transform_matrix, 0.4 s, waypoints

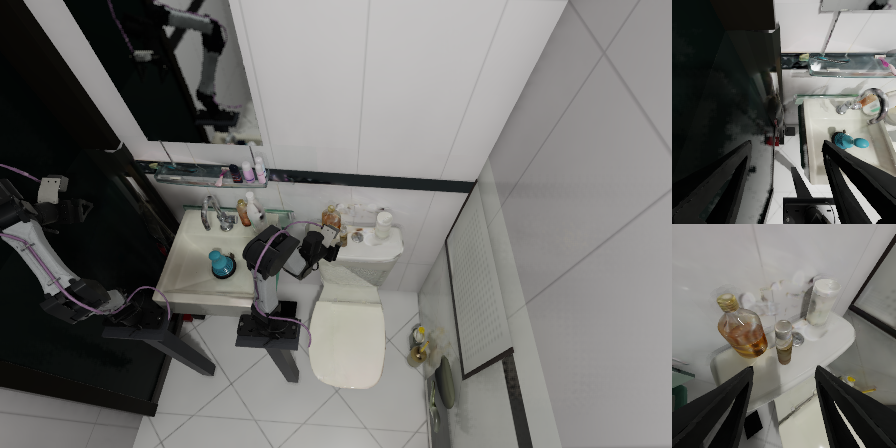R 340 -425 174, 76 -45 -48, -51 -86 0, 61. L 217 324 494, 74 0 -67, 0 -100 0, 72. Camera -338 -482 1302, 56 4 -83, 7 -100 0
right matrix: 0.410 -0.509 0.756 0.340 -0.243 -0.861 -0.447 -0.425 0.879 0.000 -0.477 0.174; gripper: 0.061
left matrix: 0.670 0.002 0.742 0.217 0.004 -1.000 -0.001 0.324 0.742 0.004 -0.670 0.494; gripper: 0.072

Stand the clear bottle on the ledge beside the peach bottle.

right matrix: 0.374 -0.495 0.784 0.344 -0.211 -0.869 -0.448 -0.427 0.903 0.002 -0.430 0.182; gripper: 0.062
left matrix: 0.670 0.001 0.743 0.217 0.005 -1.000 -0.003 0.324 0.743 0.005 -0.670 0.494; gripper: 0.071
